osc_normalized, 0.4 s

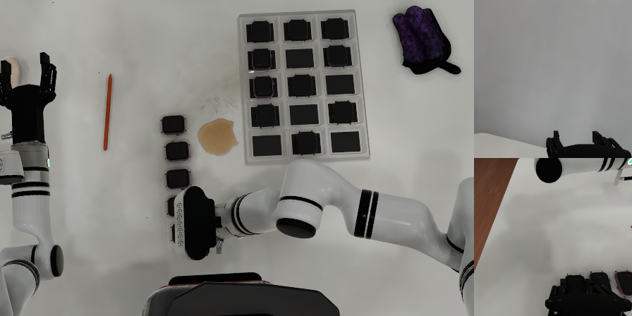R 207 75 37, 1 52 -85, 100 -1 0, 36. L 484 317 141, 100 7 -1, 7 -98 19, 62. Camera 96 -9 1033, 23 -1 -97, -6 -100 0

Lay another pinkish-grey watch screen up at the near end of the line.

[0.000, 0.019, -0.095, 0.002, 0.004, 0.002, -0.64, 0.000, 0.000, 0.000, 0.000, 0.000, 0.000, -1.00]
